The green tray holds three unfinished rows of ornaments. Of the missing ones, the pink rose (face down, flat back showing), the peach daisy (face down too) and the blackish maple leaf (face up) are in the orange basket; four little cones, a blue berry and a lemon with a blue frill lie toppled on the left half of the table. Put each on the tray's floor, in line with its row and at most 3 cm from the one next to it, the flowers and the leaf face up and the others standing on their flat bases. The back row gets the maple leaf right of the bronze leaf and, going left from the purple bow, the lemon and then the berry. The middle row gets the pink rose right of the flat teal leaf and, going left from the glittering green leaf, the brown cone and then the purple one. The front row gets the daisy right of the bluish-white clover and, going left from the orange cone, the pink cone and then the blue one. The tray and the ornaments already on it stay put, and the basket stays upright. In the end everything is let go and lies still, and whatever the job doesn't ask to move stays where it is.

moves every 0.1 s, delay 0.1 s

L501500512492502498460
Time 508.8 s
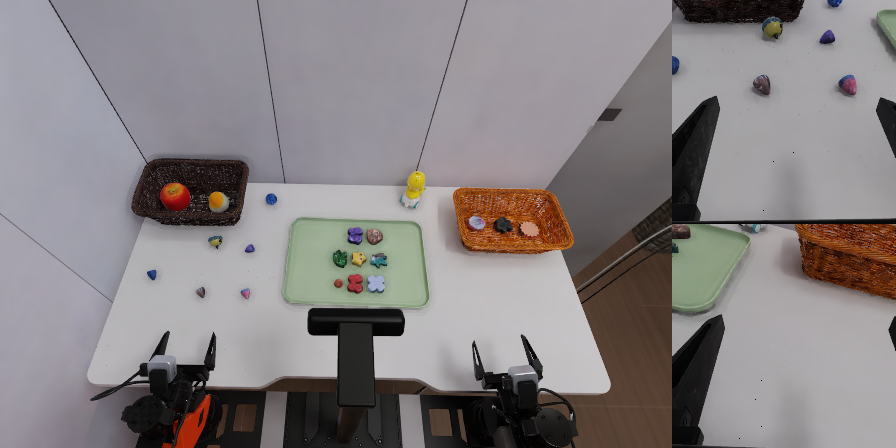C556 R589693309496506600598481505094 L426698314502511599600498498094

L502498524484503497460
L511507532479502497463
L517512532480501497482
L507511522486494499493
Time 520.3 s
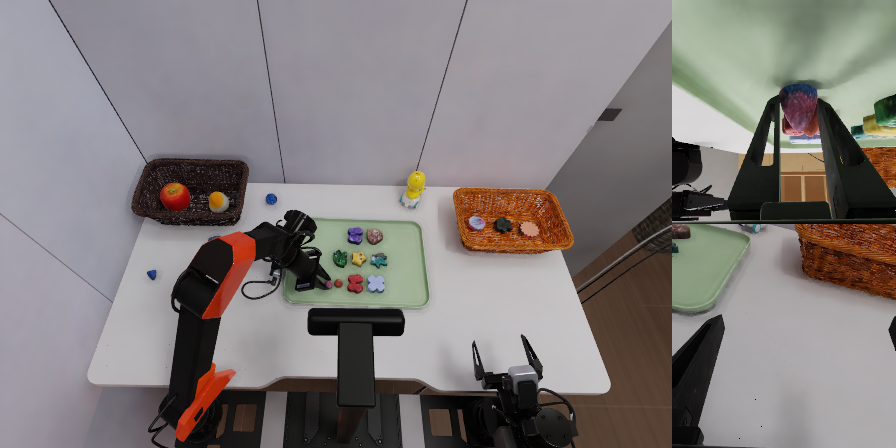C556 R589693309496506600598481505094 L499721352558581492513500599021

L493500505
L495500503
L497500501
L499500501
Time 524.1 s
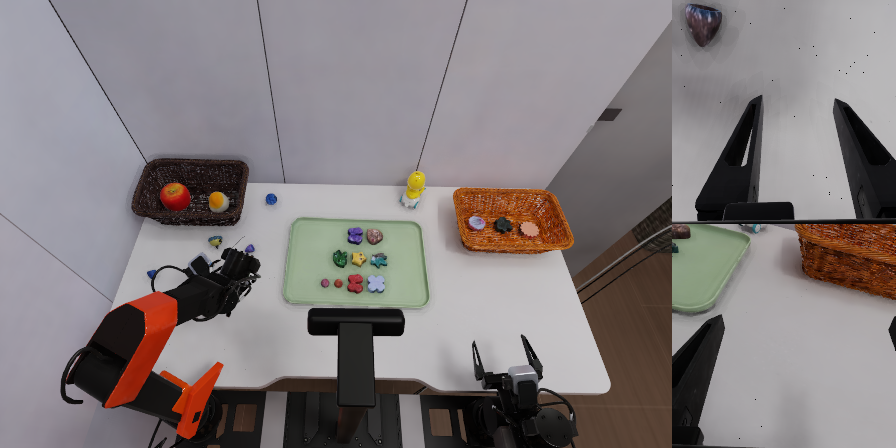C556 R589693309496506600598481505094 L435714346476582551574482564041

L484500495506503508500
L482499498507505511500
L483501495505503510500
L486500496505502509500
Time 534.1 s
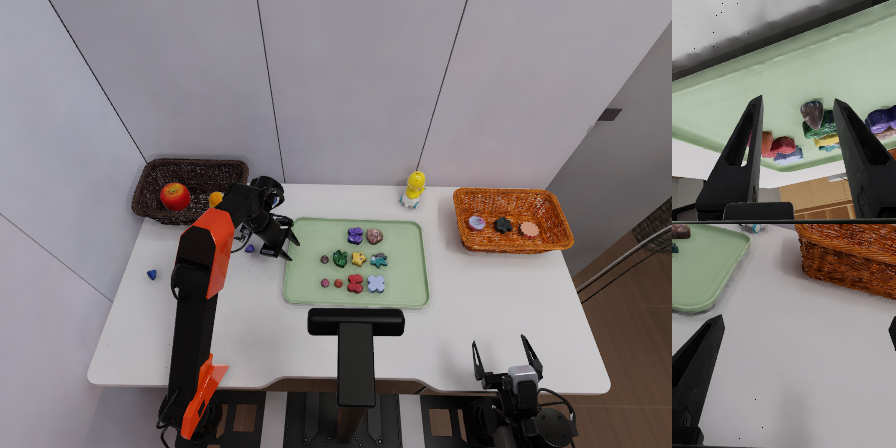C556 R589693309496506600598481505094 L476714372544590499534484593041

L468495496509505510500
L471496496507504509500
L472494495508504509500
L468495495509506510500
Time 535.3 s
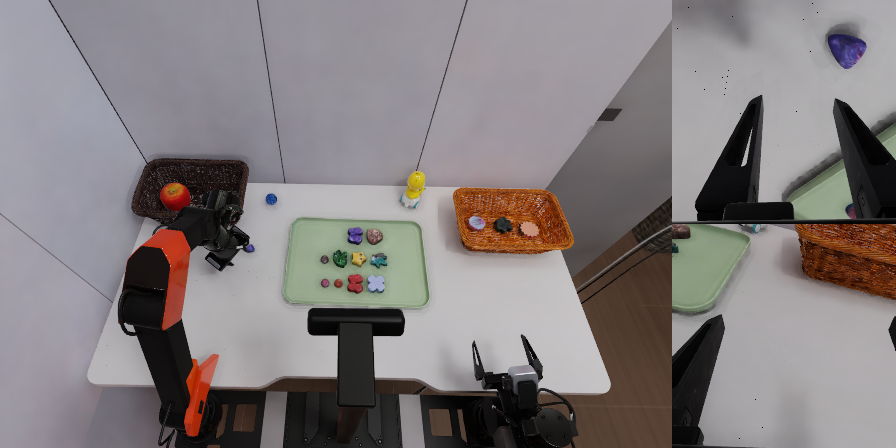C556 R589693309496506600598481505094 L439713367507597524561477576041

L467498493509505511500
L470498493508504510500
L470498492508504509500
L466498492509505511500
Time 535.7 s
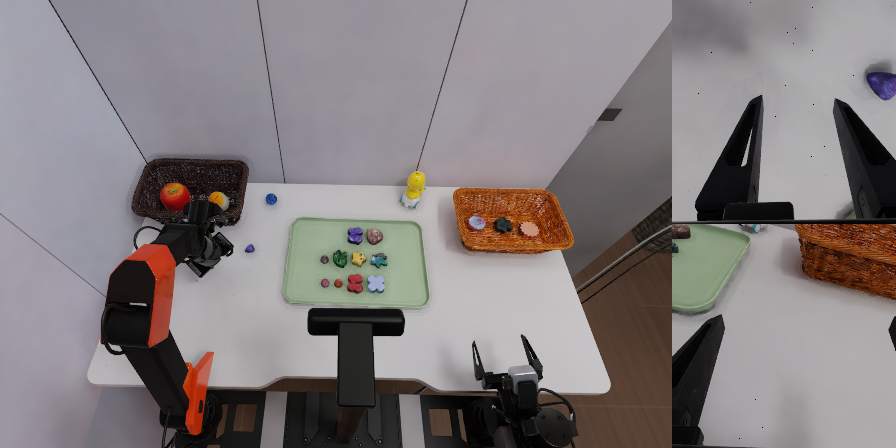C556 R589693309496506600598481505094 L427713365495594535569478569041

L470499492507503510500
L471498492508503509500
L467499492510505511500
L472499491508503509500
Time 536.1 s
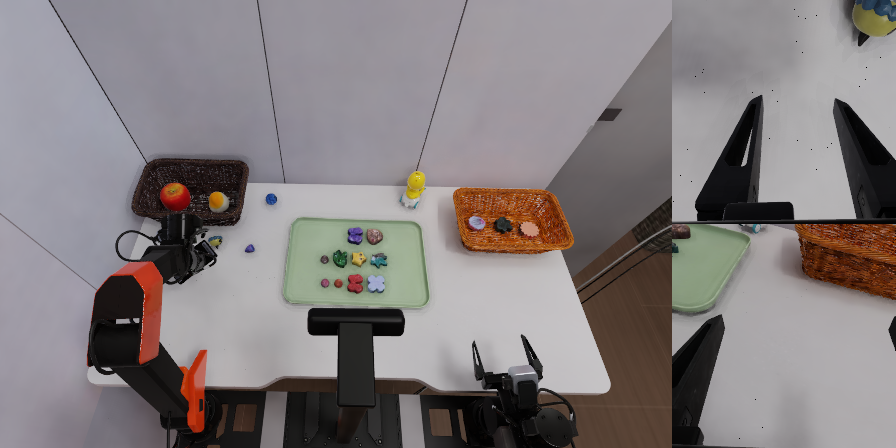C556 R589693309496506600598481505094 L415713363485587546577481561041

L472500491508503509500
L468500491510506511500
L475501491507503508500
L476501491507504509500
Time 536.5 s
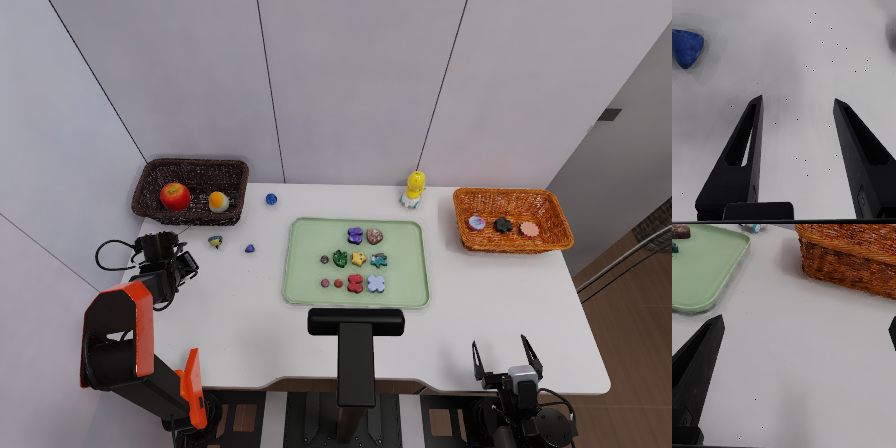C556 R589693309496506600598481505094 L403713360477578558583485554041

L474500493508507511500
L477502491506503508500
L482503493505503507500
L484503495505505507500
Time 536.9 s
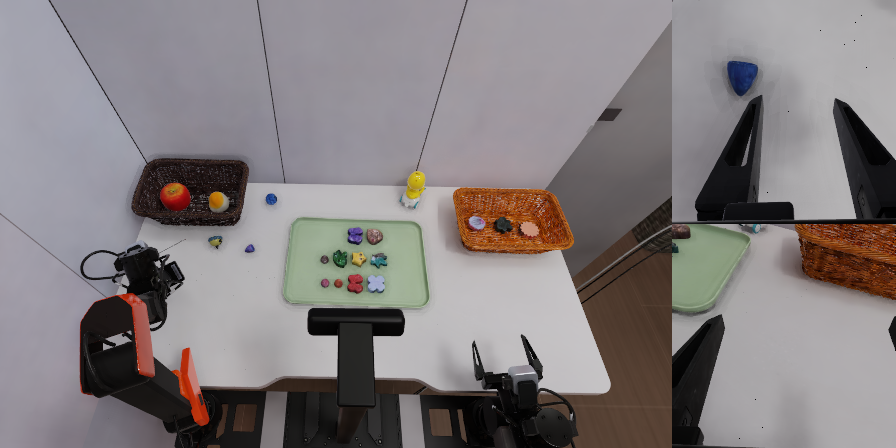C556 R589693309496506600598481505094 L394713358472568567588491546041

L486504495504504506500
L488505496503503505500
L493504497501502503500
L494505498501502503500
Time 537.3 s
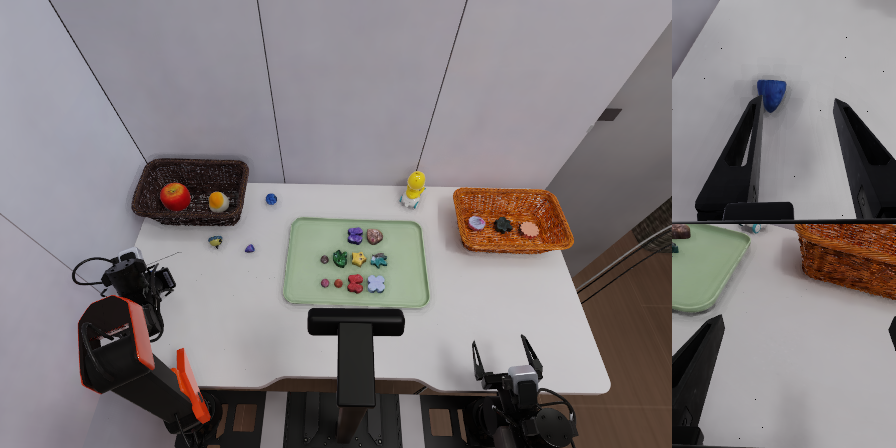C556 R589693309496506600598481505094 L388713357470561573591495541041

L494504499502503503500
L493506498502502503500
L493506498502502503500
L493506498502503503500
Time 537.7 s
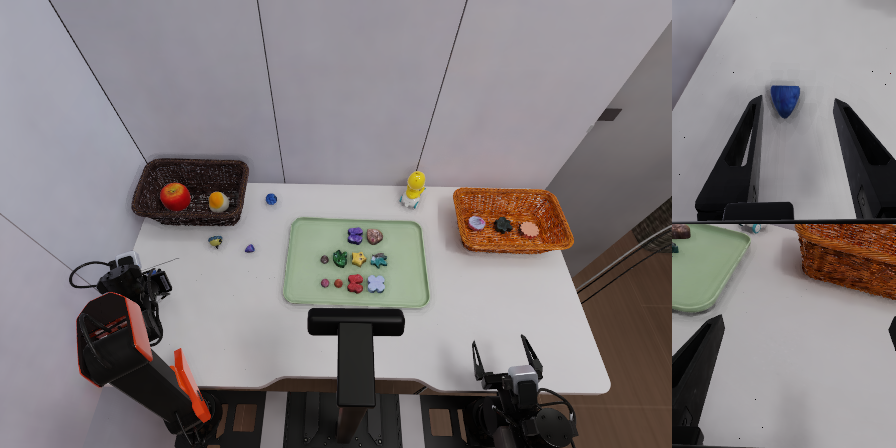C556 R589693309496506600598481505094 L386714357470557577593498537041

L496505499501502502500
L498504499
L500502500
hold
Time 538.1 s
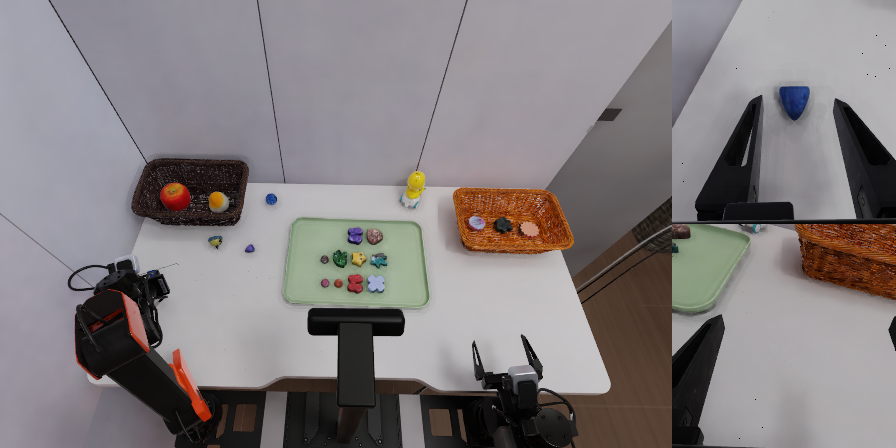C556 R589693309496506600598481505094 L384715356470554578593500536041

hold
L498508504
L497513507500502500500
L498515505498502499500
L498513504
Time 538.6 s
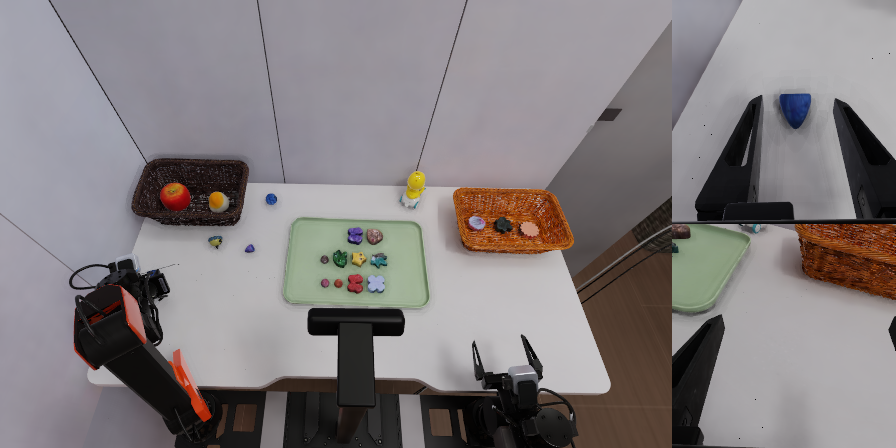C556 R589693309496506600598481505094 L384717358471554579594500534041

L498509505
L498508506
L499508506
L500506505
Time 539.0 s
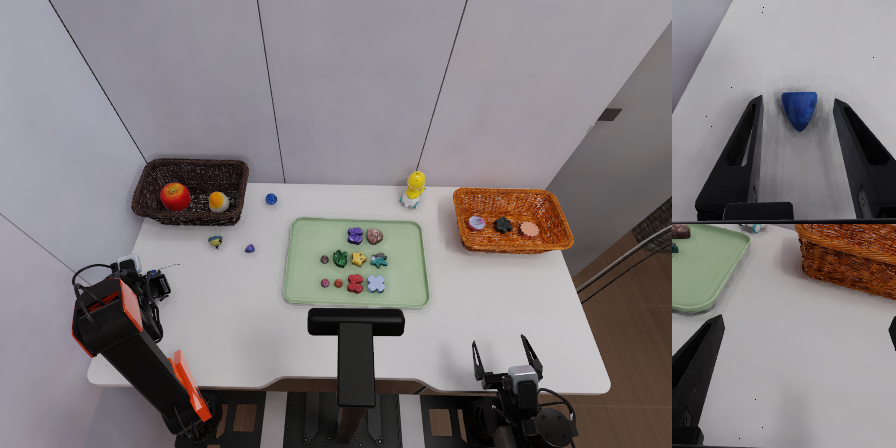C556 R589693309496506600598481505094 L383720360472555579594500534041

L499505505
L499506505
L500504504500500500460
L501503502500500500460
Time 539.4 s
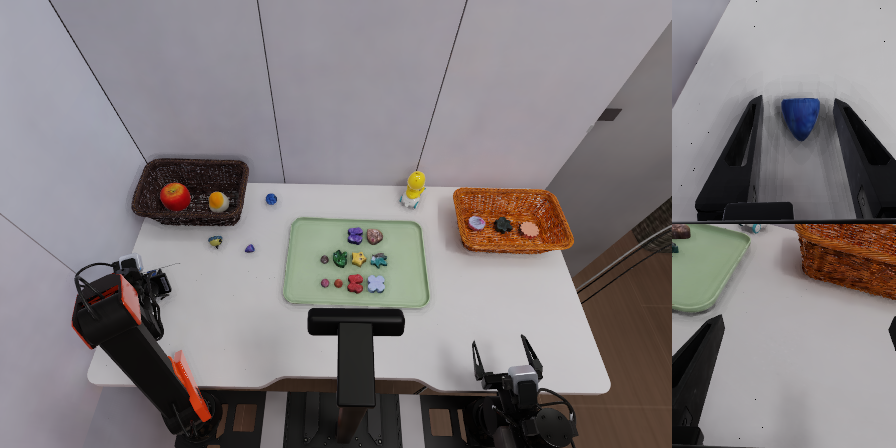C556 R589693309496506600598481505094 L382722361472555579594500534034

L501501501500501500474
L501500501500501500479
L500501500500500500479
L500500500500500500479
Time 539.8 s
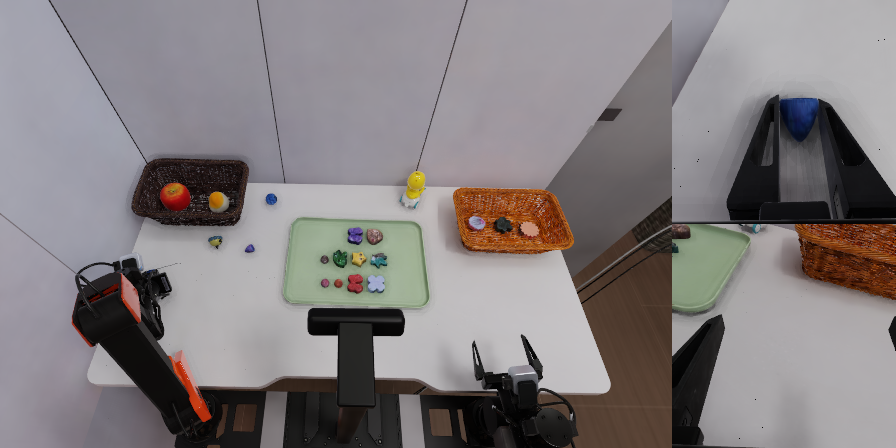C556 R589693309496506600598481505094 L382722362472554579594500533022

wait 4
L500495500
L500490500
L508487501497498496490
L515486502493496492490
L524484504491496490490
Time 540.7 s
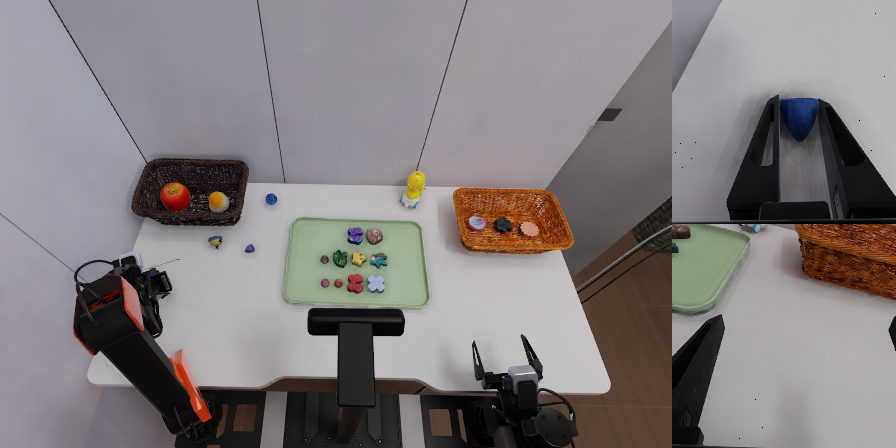C556 R589693309496506600598481505094 L384721361473561575593497536022

L529483504491495489490
L534485504489496489490
L537487503488497489490
L524490504493499494490
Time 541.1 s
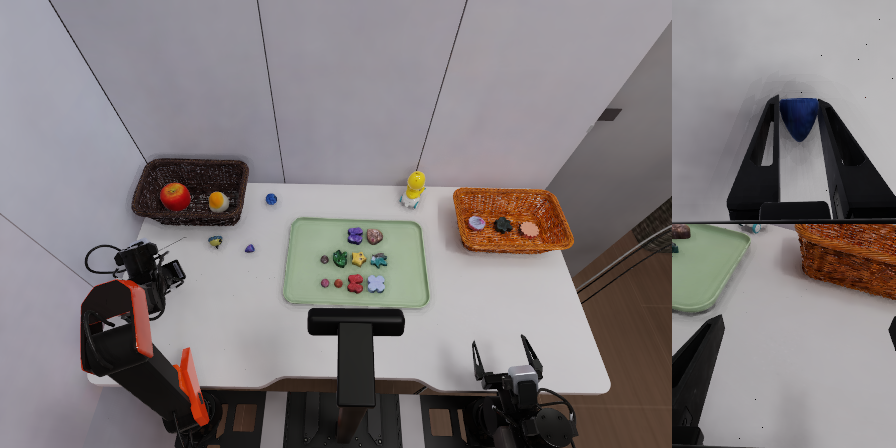C556 R589693309496506600598481505094 L396718361479577561589489545022

L524492503493499495490
L531494500489497492490
L530494502491499493490
L528494502491499494490
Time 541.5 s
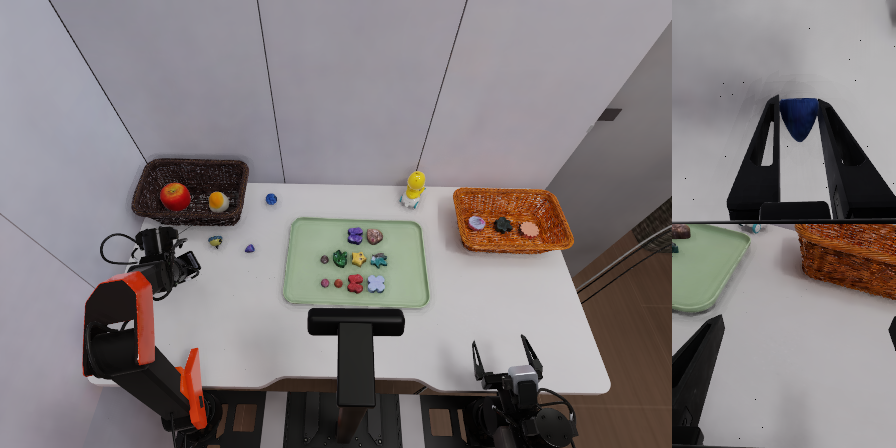C556 R589693309496506600598481505094 L407715361486586550586485549022

L533496500488498493490
L531496501489499494490
L531497501489500494490
L534498499488499493490
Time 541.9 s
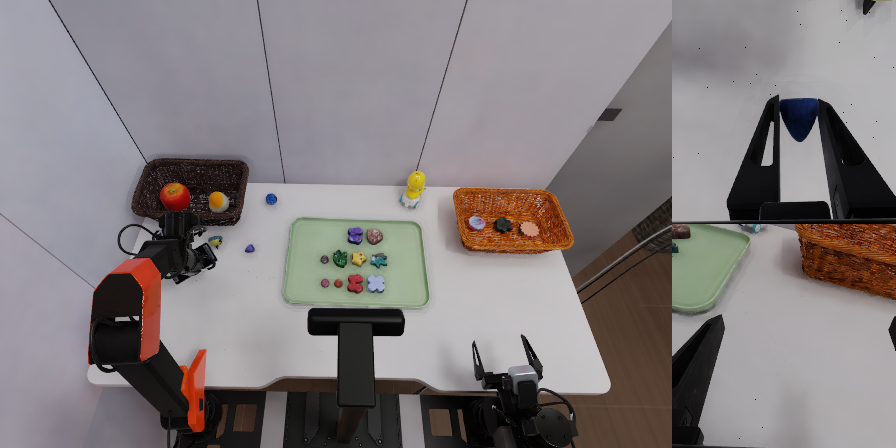C556 R589693309496506600598481505094 L419713361493593536583485554022

L533498500489499493490
L533498499489499493490
L536499498488499492490
L534500498489499492490
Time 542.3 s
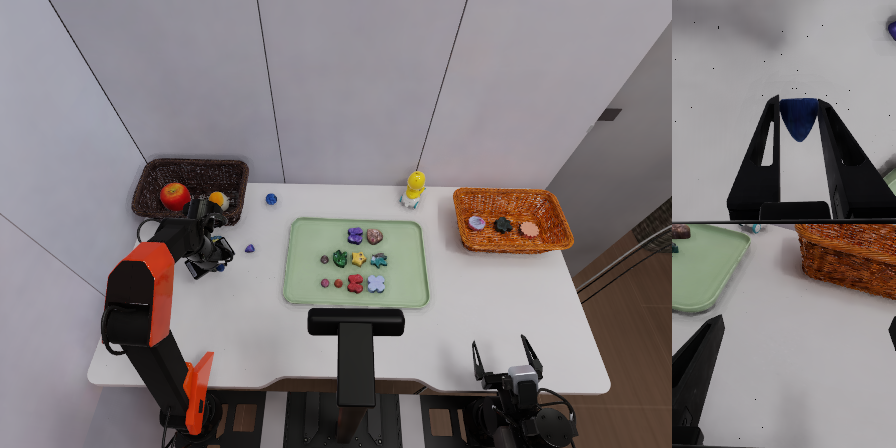C556 R589693309496506600598481505094 L432712359502598521579486559022

L533501498489499492490
L535501497489498491490
L533501498490499492490
L533502498489499492490
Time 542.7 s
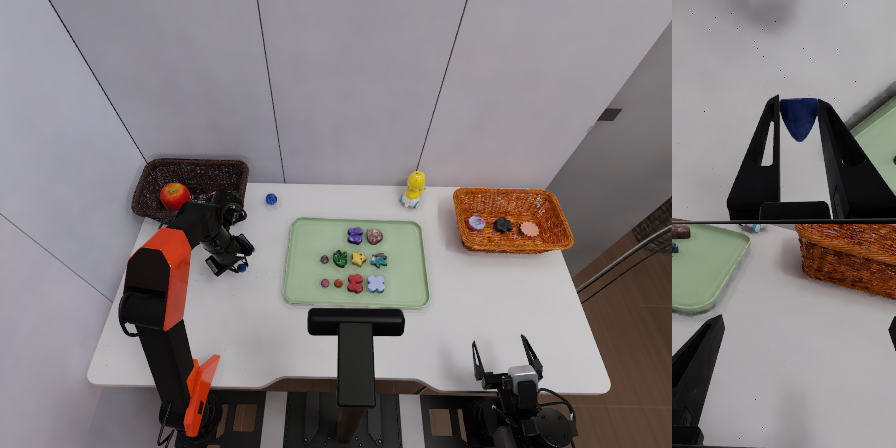C556 R589693309496506600598481505094 L446711358514599507576485563022

L536503497488498491490
L532504497490498493490
L532505497489498493490
L535505497488497491490
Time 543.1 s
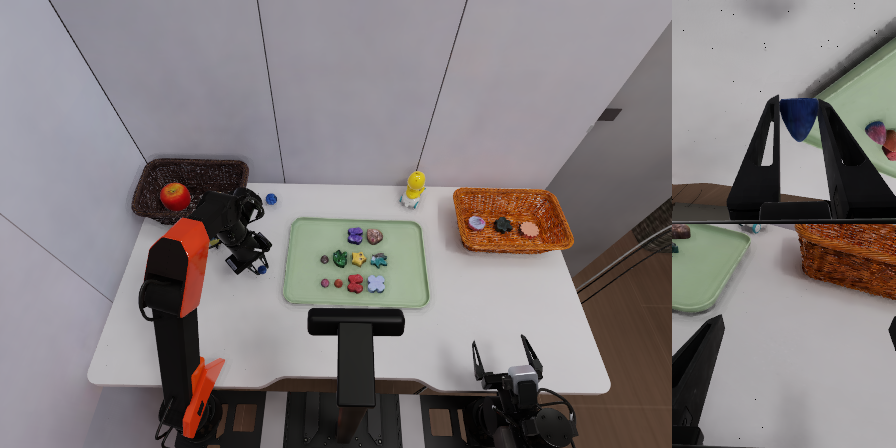C556 R589693309496506600598481505094 L459711357526596493572485568022

L529506498490498493490
L529508497488498493490
L534509496486497491490
L526509498489499494490
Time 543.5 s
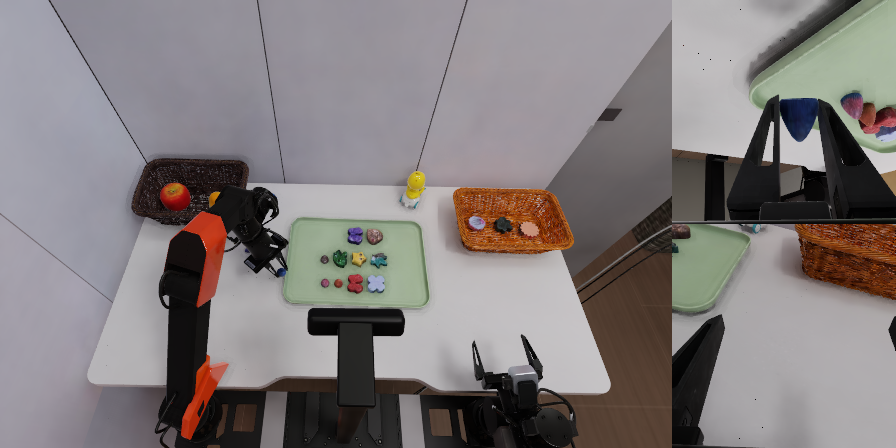C556 R589693309496506600598481505094 L472712355539590480567488573022

L521512498489499495490
L521511499489497494490
L520512498490498495490
L512509498493499497490
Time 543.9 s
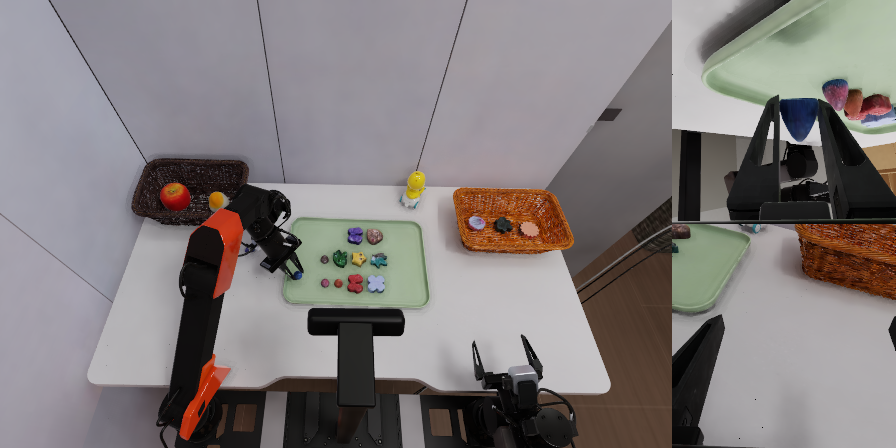C556 R589693309496506600598481505094 L481715355547582469564492577022

L510508498493499497490
L509507498493498496490
L509508499493498496490
L507508499494499497490
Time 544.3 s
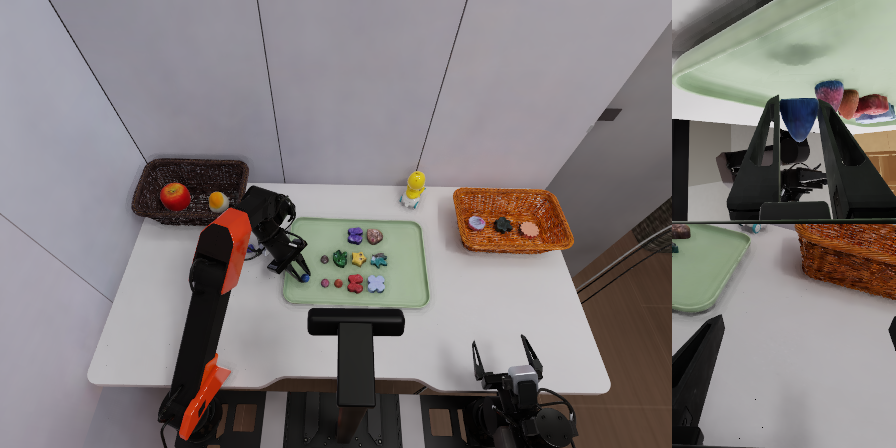C556 R589693309496506600598481505094 L486718354552577463562496578022

L507507499494499498490
L505505499496499499490
L503506499
L501507499
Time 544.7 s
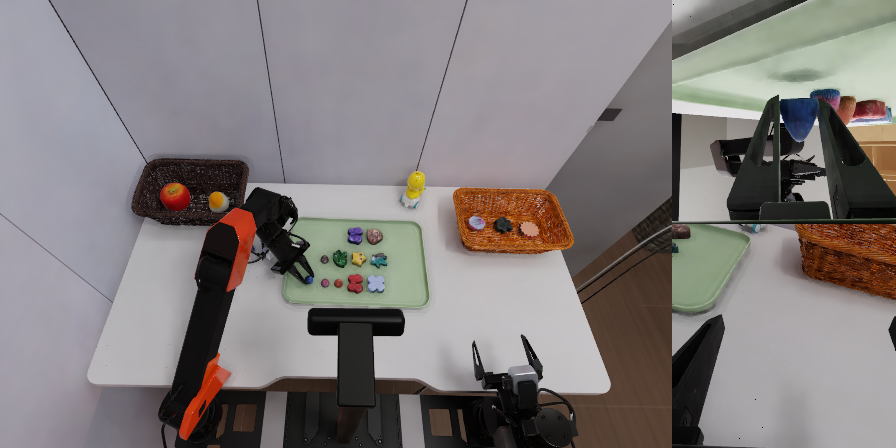C556 R589693309496506600598481505094 L487720354555573459561499579022

L501505499
L501503499499500500514
L501501500499500499514
L501501500500500500511
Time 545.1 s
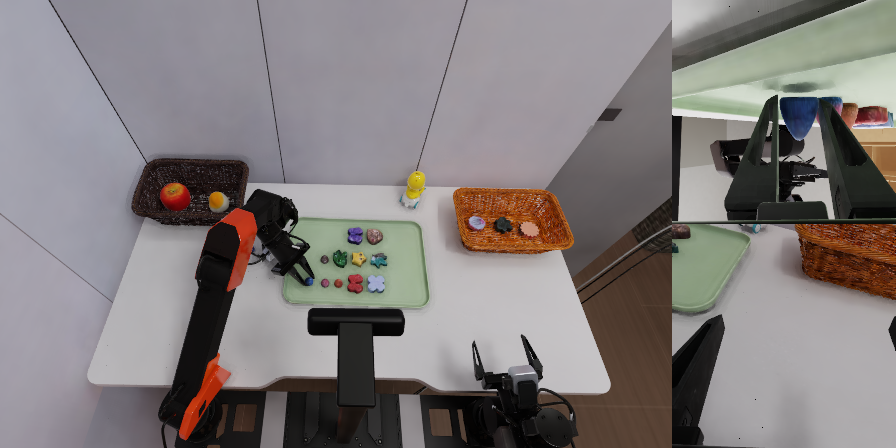C556 R589693309496506600598481505094 L488721354555572458561500580028

hold
hold
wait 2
L499495500
L498490501
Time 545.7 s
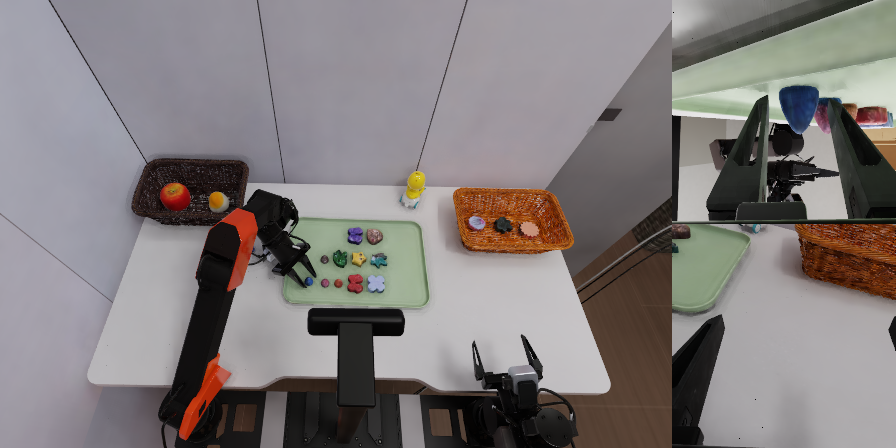C556 R589693309496506600598481505094 L488721354555572458561500580034

L493486505505501503500
L489485508510502506500
L486483510515503507500
L483482510517503508500
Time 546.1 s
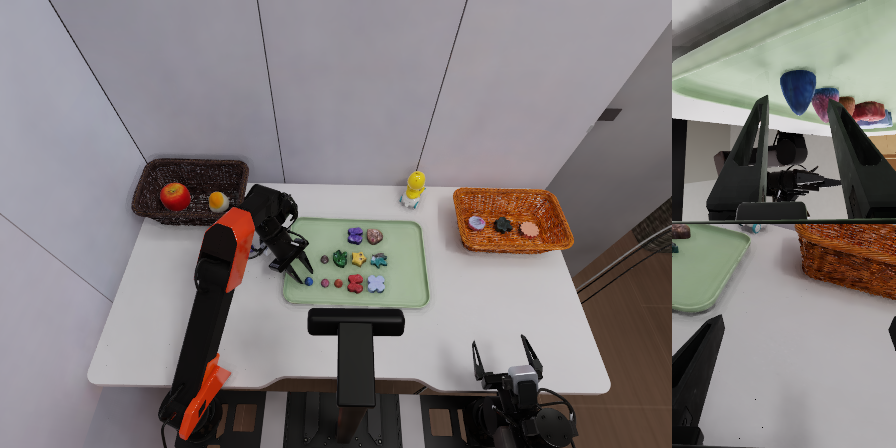C556 R589693309496506600598481505094 L485718355549579463562498578034

L479483511517504509524
L477485511517504510524
L476488512517504510512
L474488511517504510500
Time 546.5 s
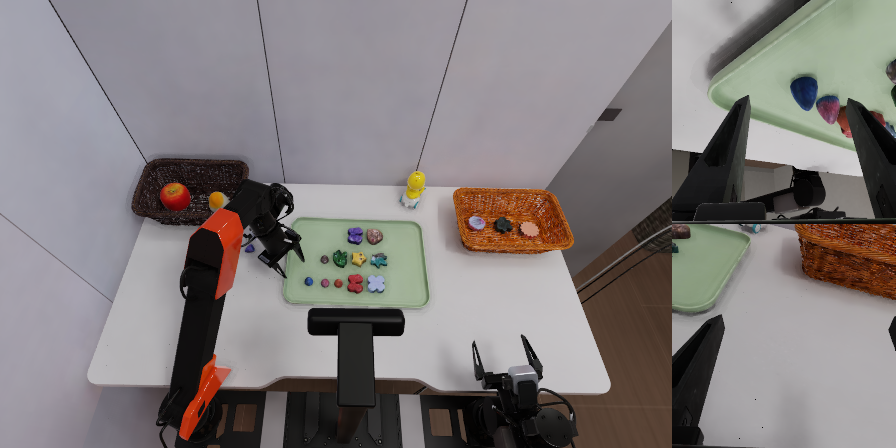C556 R589693309496506600598481505094 L476713360534592480568490572057

L472490512517504511500
L471490512516504511500
L471491511516504511500
L470493512516503511500
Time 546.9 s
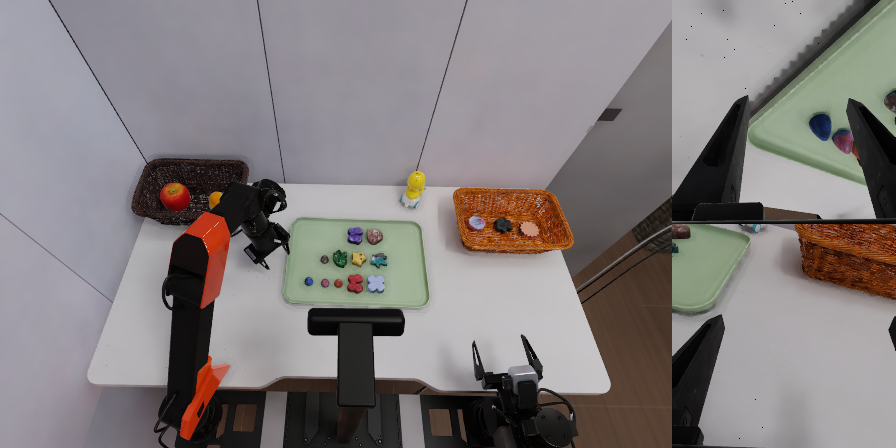C556 R589693309496506600598481505094 L466711365518598500575486565057

L470494511515503512500
L469494511515503512500
L470496510516503511500
L470496510516503511500
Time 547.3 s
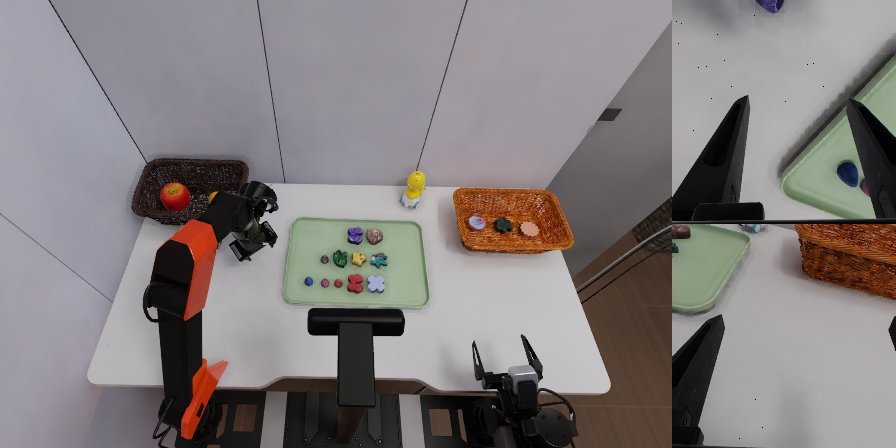C556 R589693309496506600598481505094 L454710370501598521581487557057

L470497509517503511500
L470498509517502510500
L470500506517502510500
L470500506517503510500
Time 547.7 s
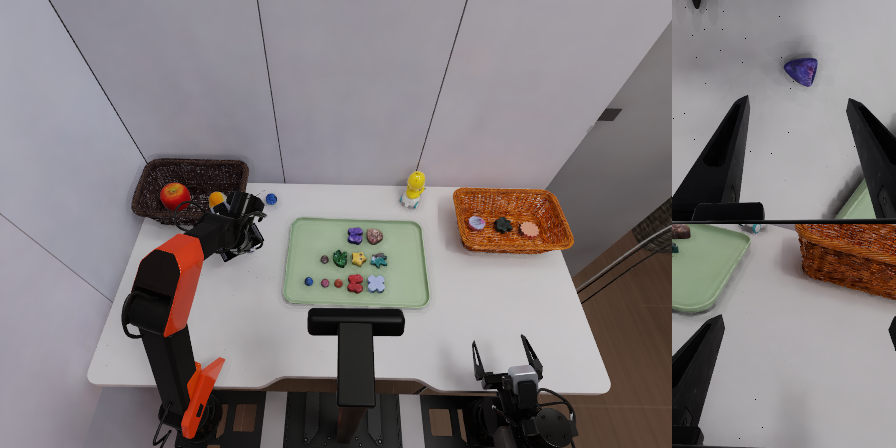C556 R589693309496506600598481505094 L442710375488589544586487550057

L471500504517503510500
L472500504516503510500
L483500501509502506500
L484501500508501506500
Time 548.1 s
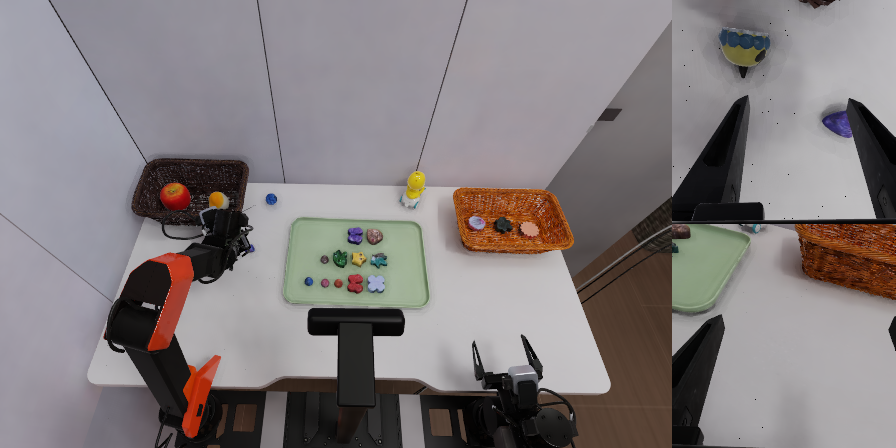C556 R589693309496506600598481505094 L432711378480575563590489542057

L483499503511503509500
L484501501509502508500
L487502501507502507500
L488501502507502506500
